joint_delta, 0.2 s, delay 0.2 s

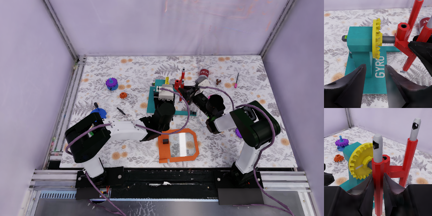R joints 25 102 31 77 -15 2, 385 -62 180, 74 66 14, 67 -74 -1, 14. L joints -64 97 49 32 -55 -12, 338 15 180, 99 -6 -12, -6 -100 0, 28. Camera -194 15 965, 51 2 -86, 1 -100 -1

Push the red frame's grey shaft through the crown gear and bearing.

R489512507512463503486 L500501500500500500499
